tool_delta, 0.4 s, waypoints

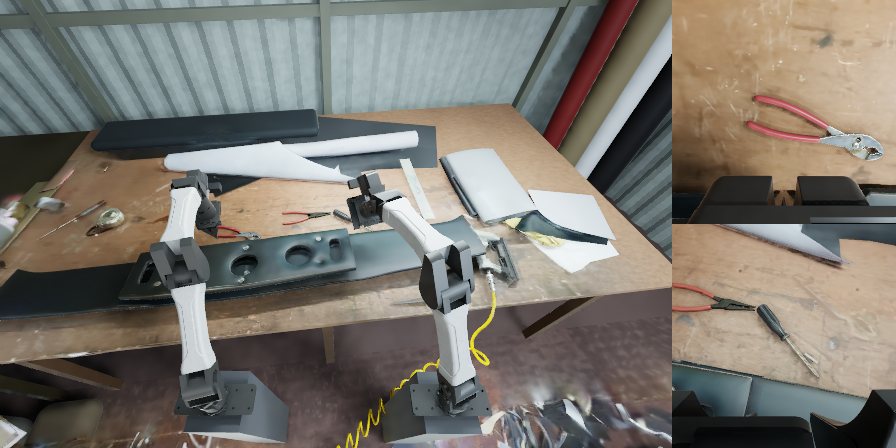R 92 743 603, -17 80 57, 95 -1 30, 55. L -430 796 599, -5 97 23, 99 1 14, 0. Camera 872, 0 77 63, 100 0 0

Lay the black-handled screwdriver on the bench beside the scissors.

R582481577517539483501 L532526503499514498500
